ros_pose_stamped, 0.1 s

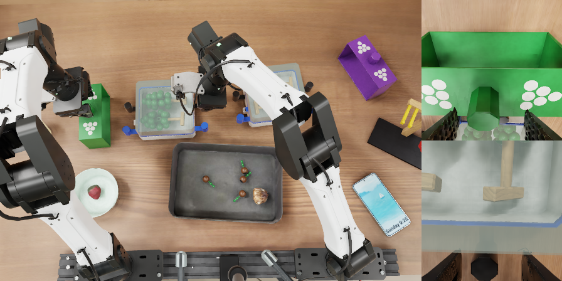R 409 52 43, -2 25 -97, 100 4 -1, 43. L 375 333 109, 1 -18 -98, 100 8 0, 54. Camera 28 34 902, 30 0 -95, -2 -100 -1
right_pose: {position: {x: 0.4089, y: 0.0515, z: 0.0428}, orientation: {x: -0.688, y: -0.715, z: -0.085, w: 0.095}}
right_gripper: {position: 0.0434}
left_pose: {position: {x: 0.3748, y: 0.3325, z: 0.1087}, orientation: {x: 0.675, y: 0.733, z: -0.061, w: 0.064}}
left_gripper: {position: 0.0539}

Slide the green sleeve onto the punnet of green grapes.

right_pose: {position: {x: 0.4052, y: 0.0507, z: 0.0377}, orientation: {x: -0.691, y: -0.712, z: -0.079, w: 0.095}}
right_gripper: {position: 0.0440}
left_pose: {position: {x: 0.3692, y: 0.3336, z: 0.1008}, orientation: {x: 0.671, y: 0.736, z: -0.068, w: 0.058}}
left_gripper: {position: 0.0544}
